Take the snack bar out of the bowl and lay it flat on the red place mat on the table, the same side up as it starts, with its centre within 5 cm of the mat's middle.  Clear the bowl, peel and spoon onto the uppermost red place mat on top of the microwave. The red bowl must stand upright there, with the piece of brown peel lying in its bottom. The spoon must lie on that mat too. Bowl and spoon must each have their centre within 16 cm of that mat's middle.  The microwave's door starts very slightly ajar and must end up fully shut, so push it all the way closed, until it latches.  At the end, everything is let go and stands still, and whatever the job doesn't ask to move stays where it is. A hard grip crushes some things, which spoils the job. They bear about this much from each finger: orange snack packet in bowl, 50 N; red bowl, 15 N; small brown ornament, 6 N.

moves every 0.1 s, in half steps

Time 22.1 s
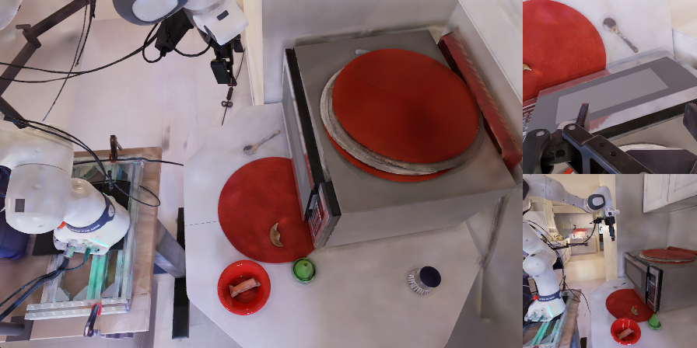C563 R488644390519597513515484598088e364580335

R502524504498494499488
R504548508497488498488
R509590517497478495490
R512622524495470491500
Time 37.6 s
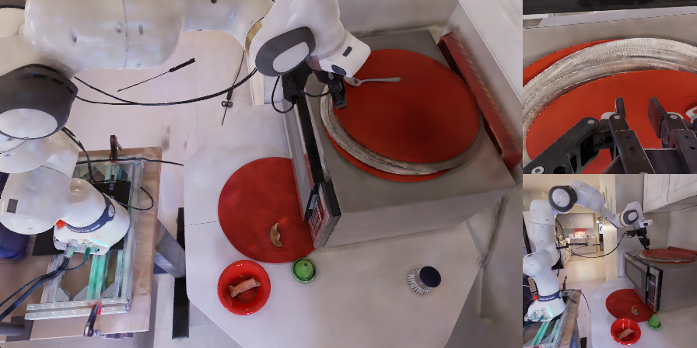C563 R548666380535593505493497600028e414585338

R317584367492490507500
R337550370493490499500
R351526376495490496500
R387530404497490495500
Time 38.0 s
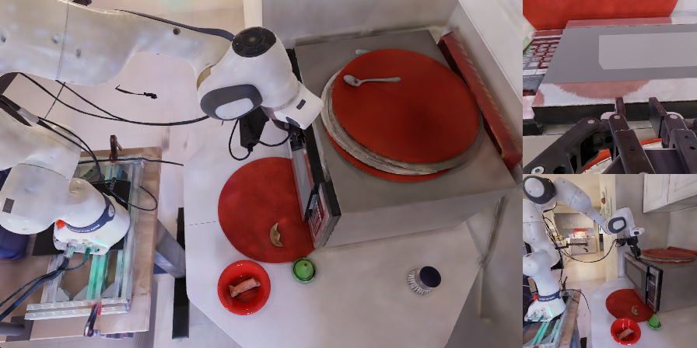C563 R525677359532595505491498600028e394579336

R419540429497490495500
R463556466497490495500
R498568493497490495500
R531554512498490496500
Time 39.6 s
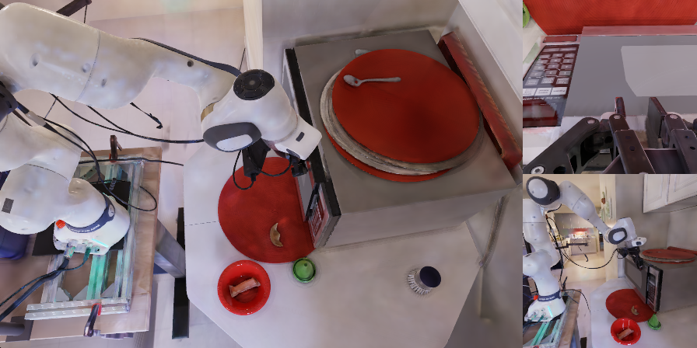C563 R529690352534594505489499599028e401581335

R568492523
R567490522
R564490522
R561488522
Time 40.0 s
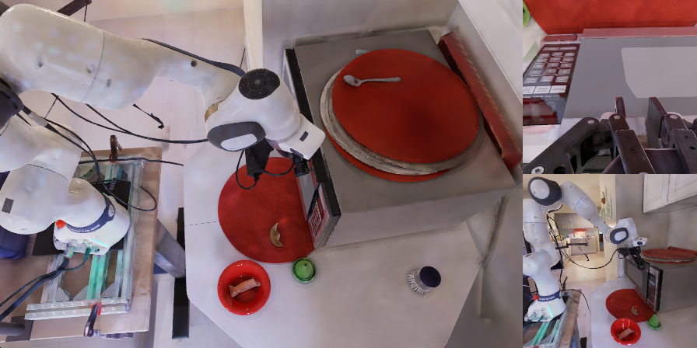C563 R530691352532594505488499599028e403581334

R560488521
R560488521
R557488522
R557488522
R557488522
R529488518
R502488514
R454496497498496499516
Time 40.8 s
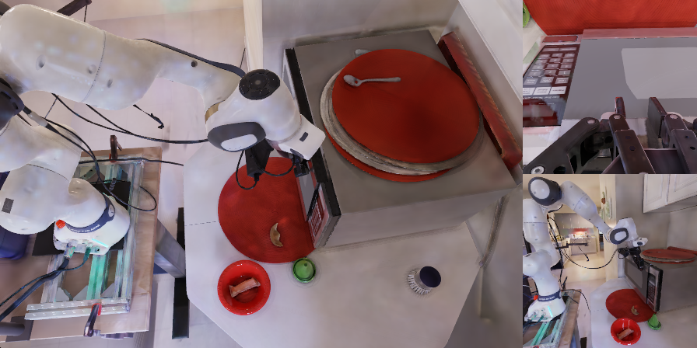C563 R529691352532595505489499599030e402581334

R412502479498494499516
R402526441496488505513
R405548408495482509500
R420564382495480513500
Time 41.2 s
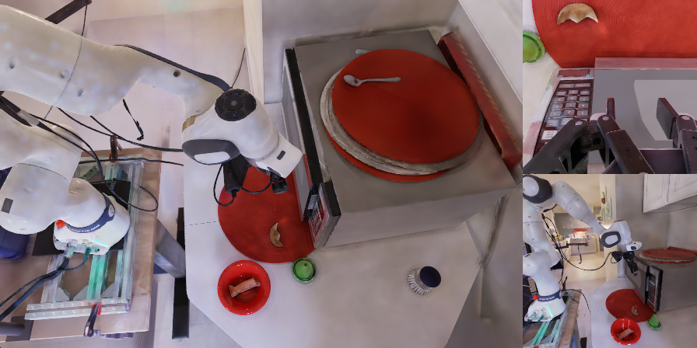C563 R514698342527596505487499599045e394579334

R437576372493478515500
R447582373493476515500
R454584377495476516500
R458588378495476516500
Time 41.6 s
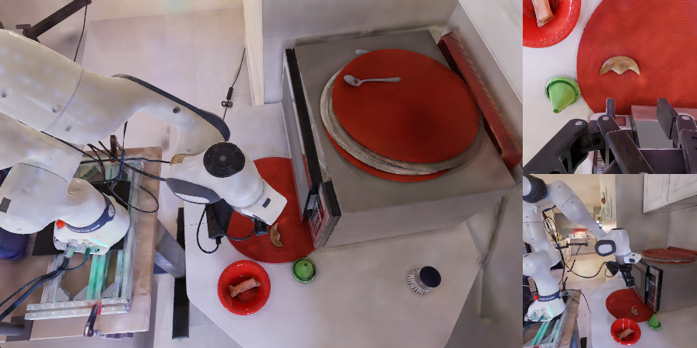C563 R501710320518598504481500598045e395579331

R464592378495476516500
R465594376494474518500
R467596373494474518500
R472592377492474517500
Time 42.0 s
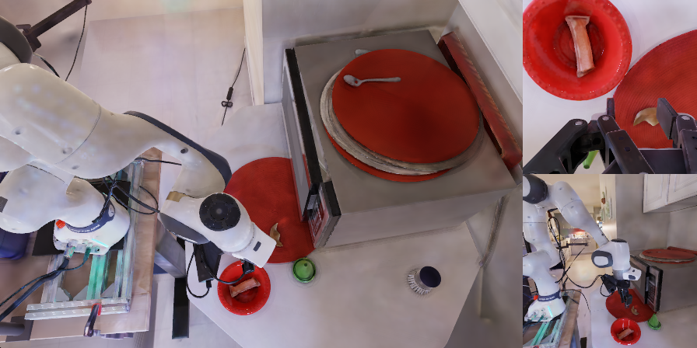C563 R492722303509600504475499597045e401581326

R477586380492476517500
R494568404493478512500
R508552425493480509500
R523532454495482506500
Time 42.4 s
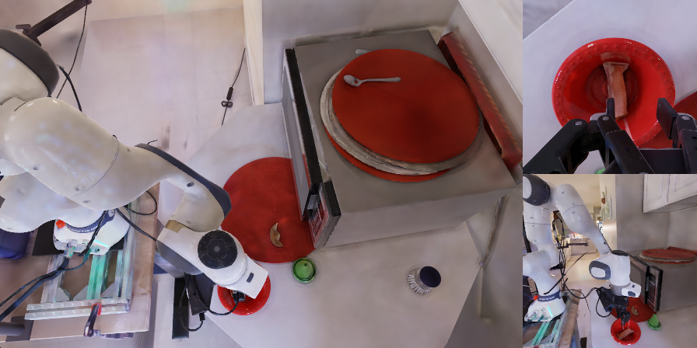C563 R483734287501600502470498595045e409584320

R533516475496484502500
R537506486497486500500
R536502490496488499500
R533502490496488499500
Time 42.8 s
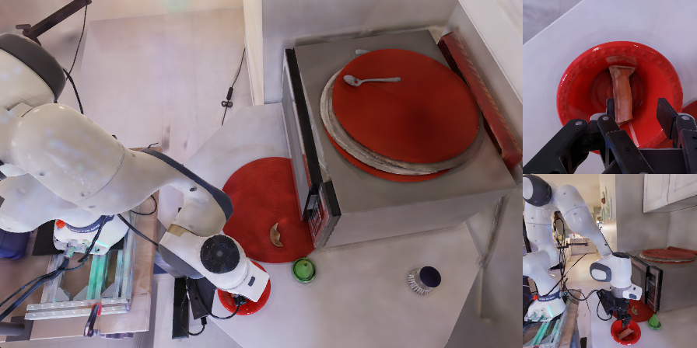C563 R483735286500600502468499595045e411585319

R533502490497488500500
R529504492497490500500
R521504496499494502500
R512504501
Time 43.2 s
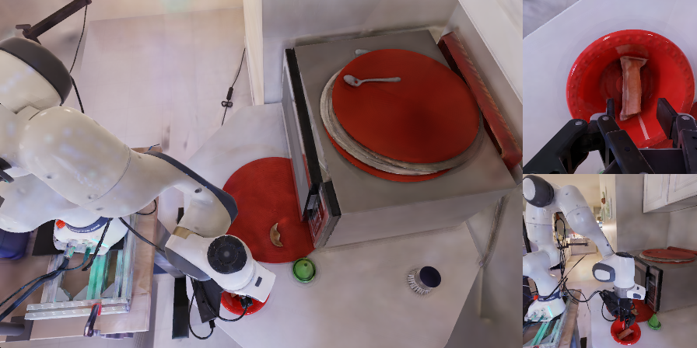C563 R487735284500600500464500593045e413586318

R503502505
R498500506
R495496503
R495496503
R495496503
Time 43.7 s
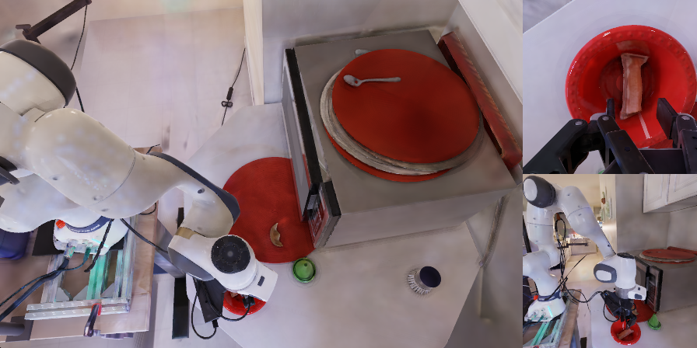C563 R488736285500600500463500593045e415587318

R496496502
R496494502
R497494500
R497494500
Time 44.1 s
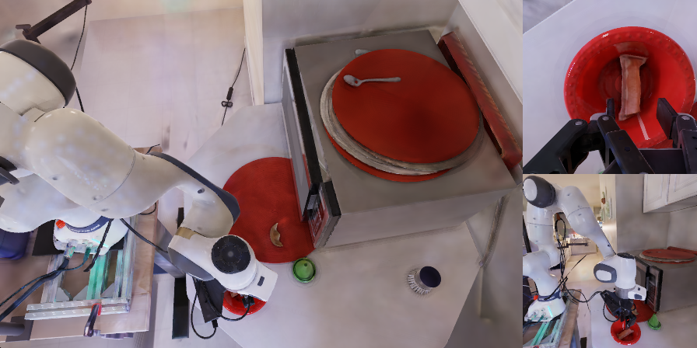C563 R487736285499600500463500593044e414587318

R497494500
R497496500
hold
hold
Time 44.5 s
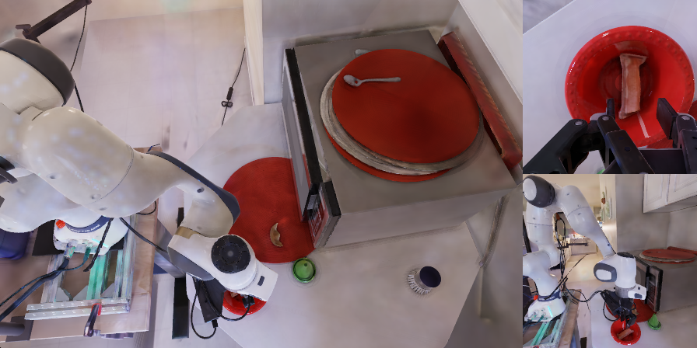C563 R487735285500600500464500593044e414586318

hold
hold
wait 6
R505524504
R505548509498502499500
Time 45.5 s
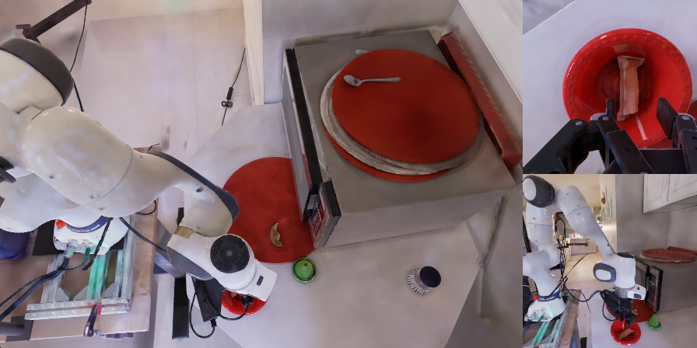C563 R487735285499600500464499593044e414586318

R508572509
R509590507
R512586504
R514576501
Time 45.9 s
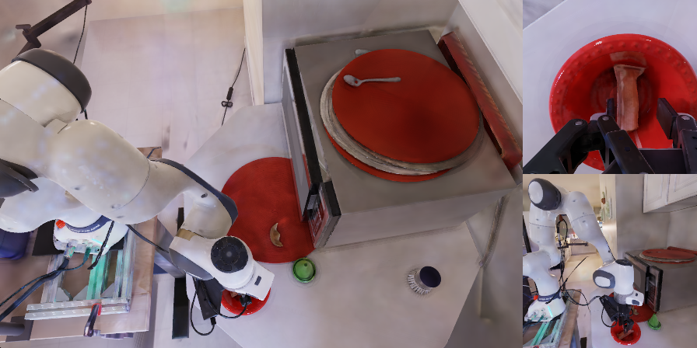C563 R485745286499600500465500594044e420590316

R517564501
R521554499
R523540500
R523530500
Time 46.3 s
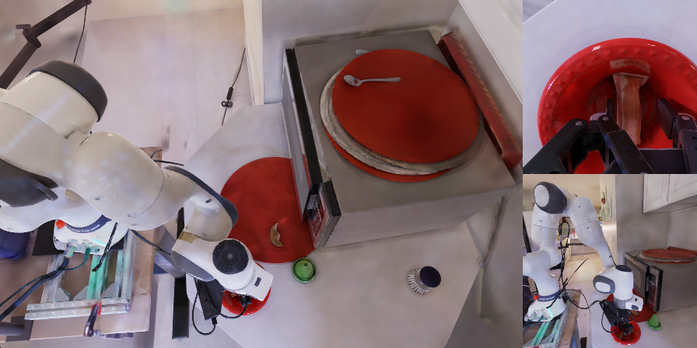C563 R485750287498600500464500593044e425593315

R521522499
R521516499
R520516498
R516514500
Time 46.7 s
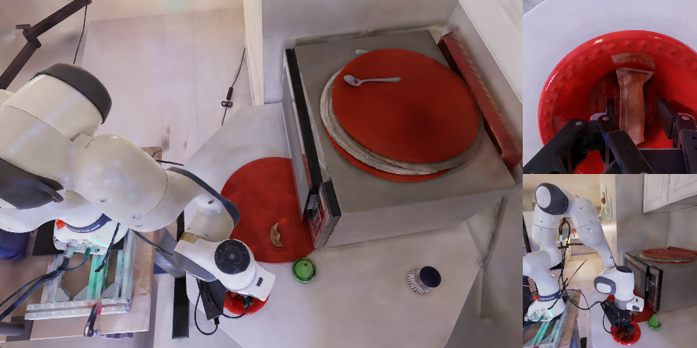C563 R486751286499600499464500593044e426594315

R511512499501502498460
R506508499503502500460
R501502498503500500460
R500498497501498498470
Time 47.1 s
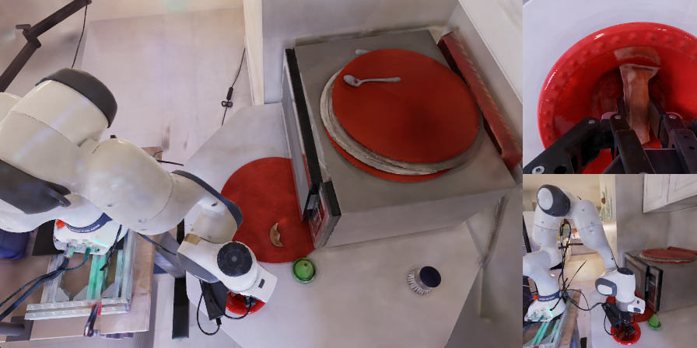C563 R488753286500600500466500594027e428595313

R497498498500498500474
R497498500500498500474
R496498502500498500474
R496498502
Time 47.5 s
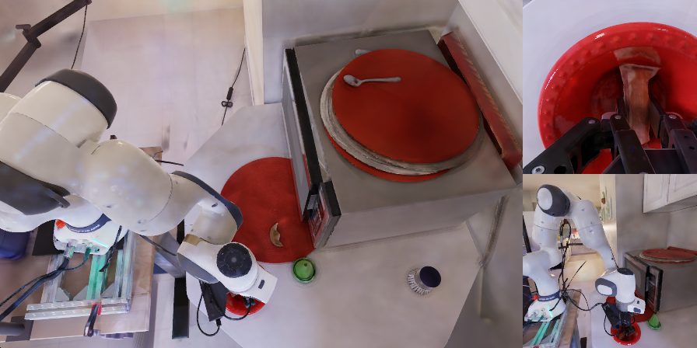C563 R488753286500600500466500594027e427595313

R496498502
R496498502
R496498502
R496484502
R496468502
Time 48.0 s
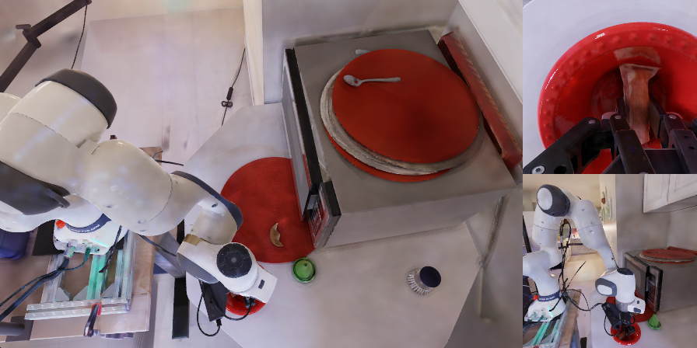C563 R488753286500600500465500594027e427595313

R496448502
R496428502
R492408504
R489394504
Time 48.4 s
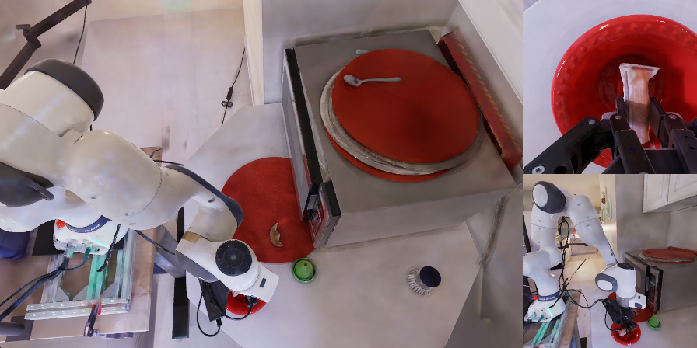C563 R490745286502600500465500594027e422591315

R483416505
R482444504
R479470504
R480488502
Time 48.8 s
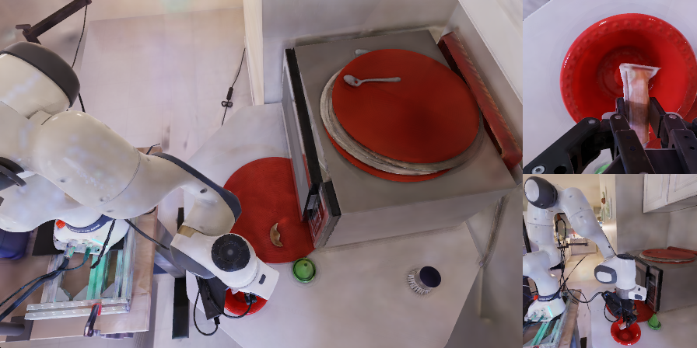C563 R490737286502600501465500594027e416587318

R483494499499500507490
R486492499
R490492497
R497490498
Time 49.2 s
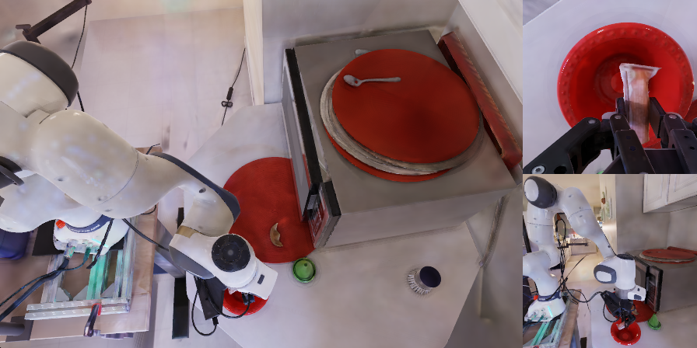C563 R488737286500600501464499593027e415587318

R498492499
hold
hold
hold
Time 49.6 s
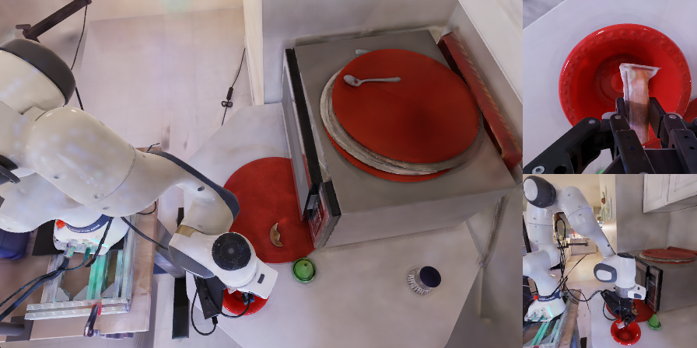C563 R488736286499600500465499594027e415587318

hold
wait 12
R509502527500502500490
R517500554498506499490
R532496601498512499490
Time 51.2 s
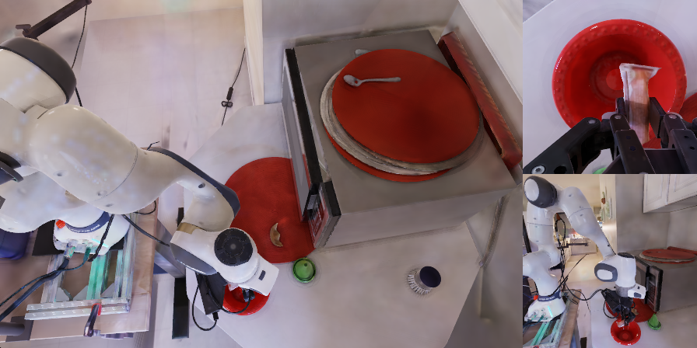C563 R489736290499600500467500594027e415587320

R542492637500516497490
R550492663500518497490
R551492675500518497490
R553498673500520497490
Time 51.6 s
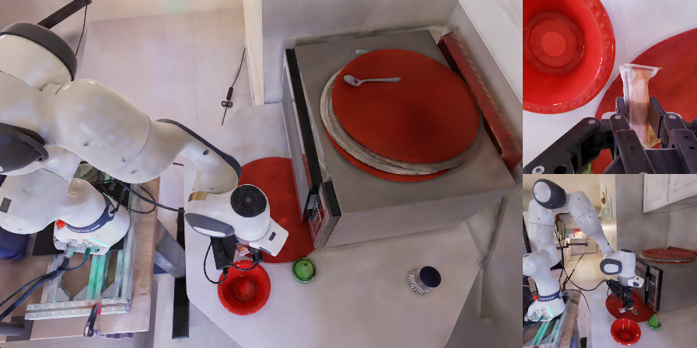C563 R495736314499600500475500597027e417587326

R555506670500522497490
R557516664501522498490
R560528661501522498490
R553542630500518500490
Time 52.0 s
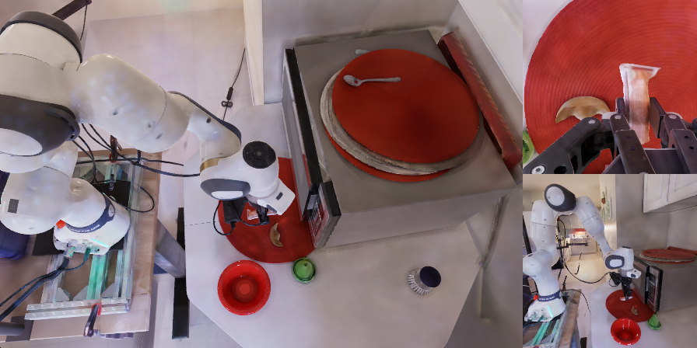C563 R501737340500600500485500599027e421589333

R547552605500514500490
R536564561500510500490
R529570531501506498490
R525564510
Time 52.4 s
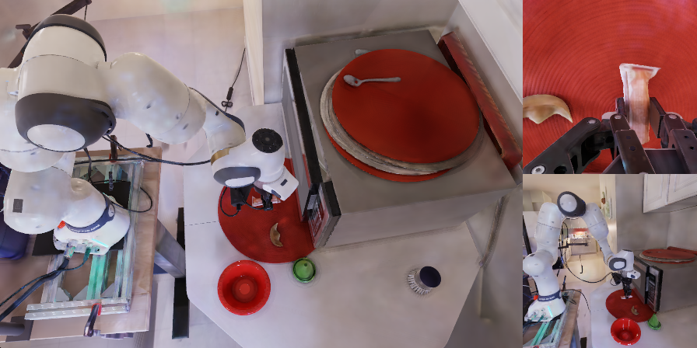C563 R504745350498600499490500599027e429594337

R522552502
R520542500
R519534502
R519522502
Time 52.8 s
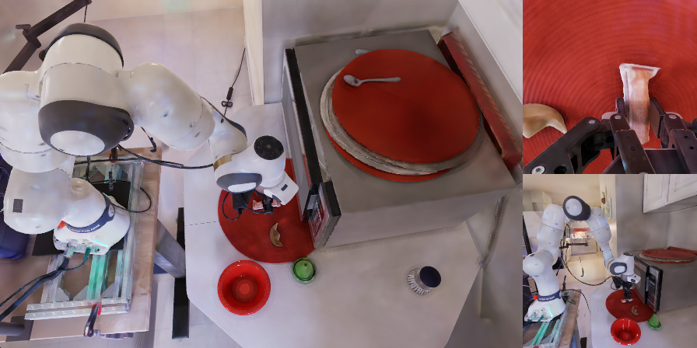C563 R504752350498600500490500599027e433597337

R518514504
R518506504
R516504502
R516502502
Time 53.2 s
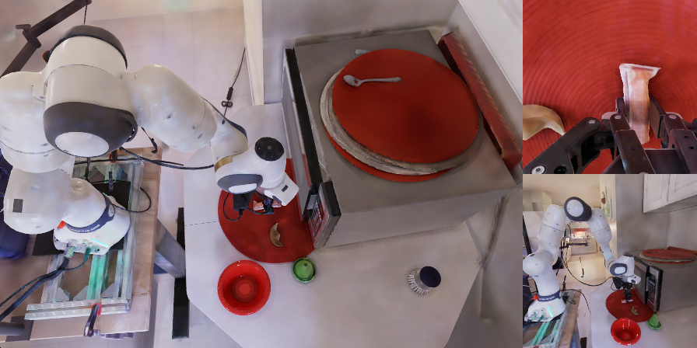C563 R505753350498600500490500600027e434598337

R513502503
R512502501502500497514
R507504501501500498512
R504502501501500498512
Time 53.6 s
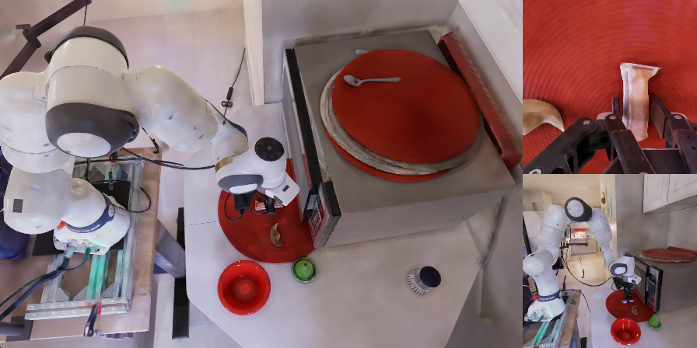C563 R506753350500600500490500600037e435598337

hold
hold
hold
hold
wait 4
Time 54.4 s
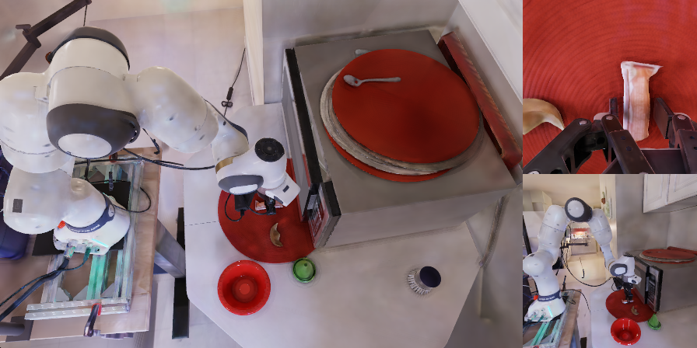C563 R507753350500600500490500600039e435599337

hold
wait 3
R498476499
R498452499
R499420492499500502540
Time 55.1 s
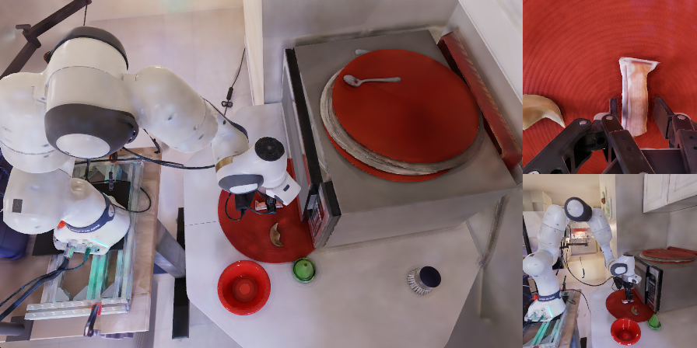C563 R508751350501600501491500600040e434598337

R495394483499500502540
R494412439499496504540
R495438399499494504537
R503472376501494506527
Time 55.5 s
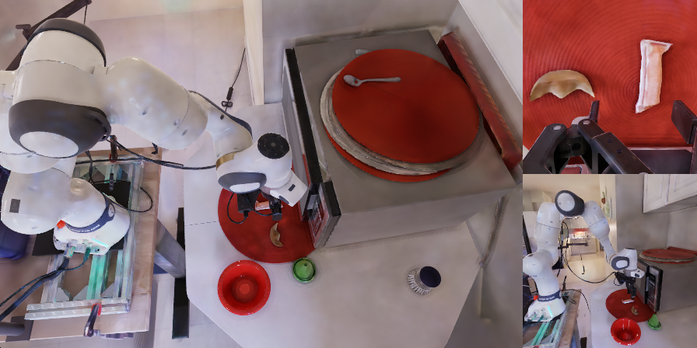C563 R511740342502600500489501599075e428593333

R513496373501496506518
R516504401501496506508
R521506430501496506500
R515506468502496507500
